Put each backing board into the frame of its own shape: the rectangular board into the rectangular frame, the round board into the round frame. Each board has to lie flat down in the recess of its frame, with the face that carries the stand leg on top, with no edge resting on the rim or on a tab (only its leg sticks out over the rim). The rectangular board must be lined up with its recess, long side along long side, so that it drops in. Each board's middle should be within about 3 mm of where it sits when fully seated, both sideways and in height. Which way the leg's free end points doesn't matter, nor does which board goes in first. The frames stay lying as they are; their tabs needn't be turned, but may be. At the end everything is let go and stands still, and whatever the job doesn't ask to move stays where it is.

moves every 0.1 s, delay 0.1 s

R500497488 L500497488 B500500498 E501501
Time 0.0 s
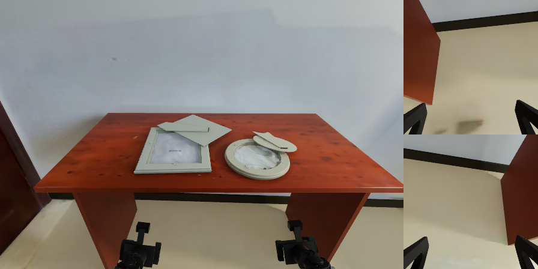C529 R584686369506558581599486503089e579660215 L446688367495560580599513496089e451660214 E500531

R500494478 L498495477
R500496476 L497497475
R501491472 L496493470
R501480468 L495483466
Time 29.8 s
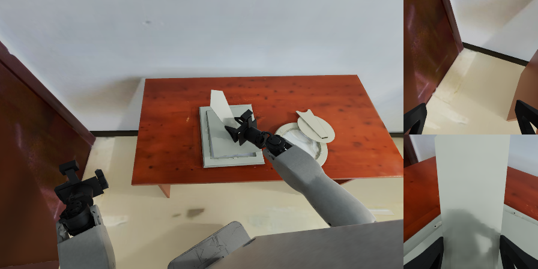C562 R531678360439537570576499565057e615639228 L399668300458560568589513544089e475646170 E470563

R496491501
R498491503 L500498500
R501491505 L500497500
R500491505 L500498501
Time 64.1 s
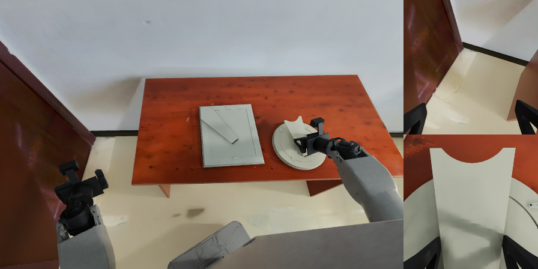C562 R610693350477574564595503531063e625630209 L399668300458560568589513544089e475646170 E470563

R504502497
R504502497
R503502497
R503502497
R503501498
R502500498
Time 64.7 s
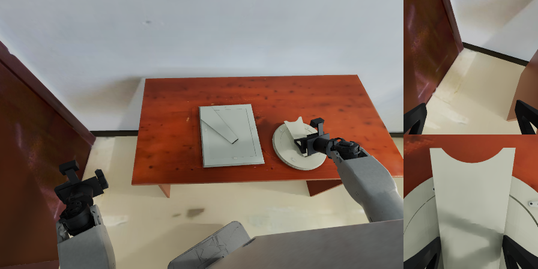C562 R611693349478574563595503531063e625630209 L399668300458560568589513544089e475646170 E470563

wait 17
R499498501
R499499503
R498498504
R498498505
R499498504
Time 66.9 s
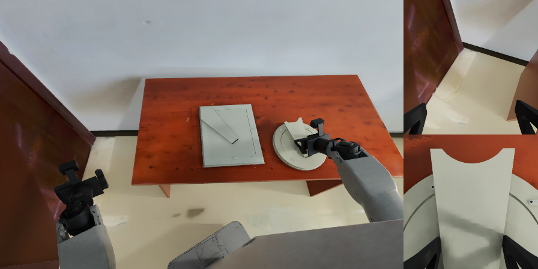C562 R611694349478575562595503531063e625630209 L399668300458560568589513544089e475646170 E470563

R499498503
R499497503
R499497503
R499497503
R499497502
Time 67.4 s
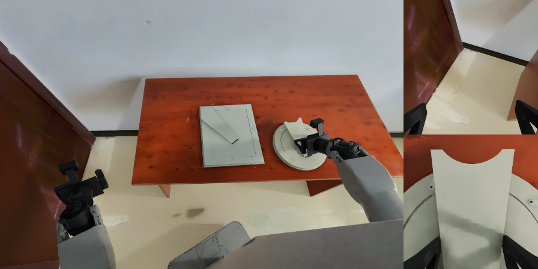C562 R611694350478575562595503530063e625630209 L399668300458560568589513544089e475646170 E470563

R499497501
R499497501
R499497501
R499497501
R499497501
R499498500
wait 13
R500498500500500500523
R501498500500500500523
R501498500500500500521
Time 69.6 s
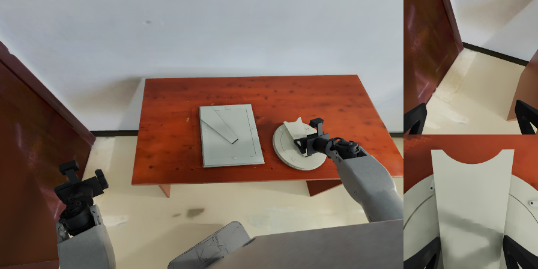C562 R611694350478575562595503531081e625630210 L399668300458560568589513544089e475646170 E470563

L500498500
hold
hold
hold
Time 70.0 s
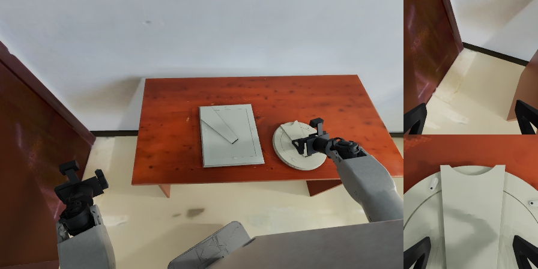C562 R611694350478575562595503531085e625630209 L399668300458560568589513544089e475646170 E470563

R501491499500500500505
R501484497500500500505
R502469493
R505459488
R507452481
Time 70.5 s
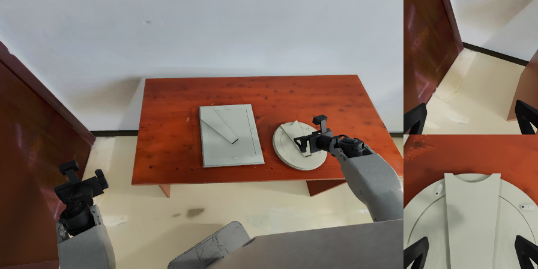C562 R612681348479575563595502531089e628626205 L399668300458560568589513544089e475646170 E470563

R507451474
R508454469
R509458468
R505476480
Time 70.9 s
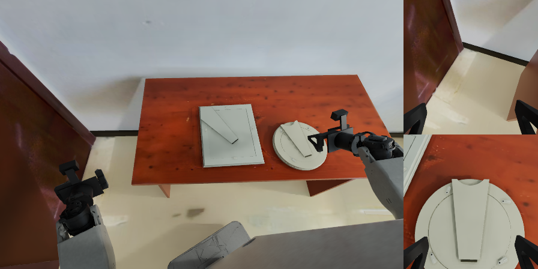C562 R616664339478574563595502531089e630621198 L399668300458560568589513544089e475646170 E470563

R500493491
R497501498
hold
hold
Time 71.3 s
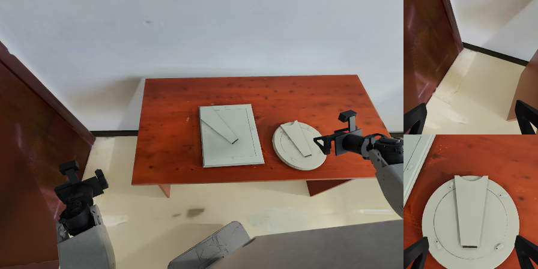C562 R616662336478575563595501531089e631619194 L399668300458560568589513544089e475646170 E470563

hold
hold
hold
hold
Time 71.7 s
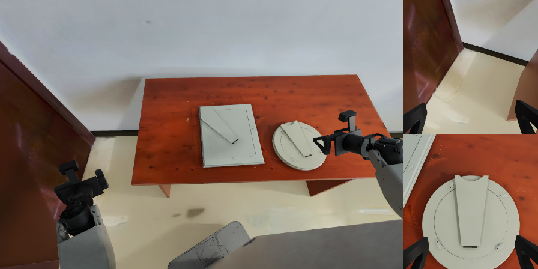C562 R616663336478575563595502531089e631619194 L399668300458560568589513544089e475646170 E470563

hold
hold
hold
hold
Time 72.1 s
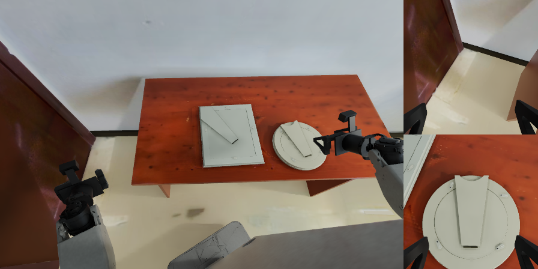C562 R616663336478575563595502531089e631619194 L399668300458560568589513544089e475646170 E470563

hold
hold
hold
hold
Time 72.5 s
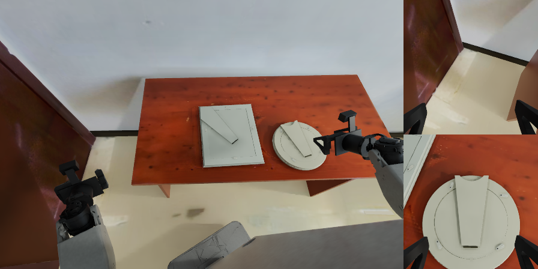C562 R616663336478575563595502531089e631619194 L399668300458560568589513544089e475646170 E470563

hold
hold
hold
hold
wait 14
done
